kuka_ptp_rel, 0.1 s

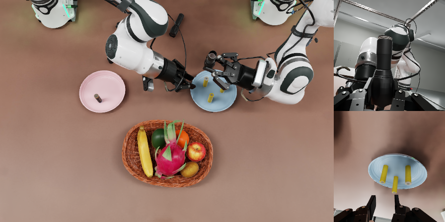R joints 29 35 28 -104 59 165 73, 429 110 157, 0 70 -71, -98 -14 -14, 36. L joints -5 30 -5 -127 -92 75 142, 415 162 274, -23 -92 31, -94 30 19, 37. Camera 856 33 1050, -33 -2 -94, 0 100 -2

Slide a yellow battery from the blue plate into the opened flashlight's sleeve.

R: PTP_REL {A1 1.53, A2 1.00, A3 -0.88, A4 1.11, A5 0.47, A6 1.50, A7 3.05}
R: GRIP(36.2)
L: GRIP(0.0)
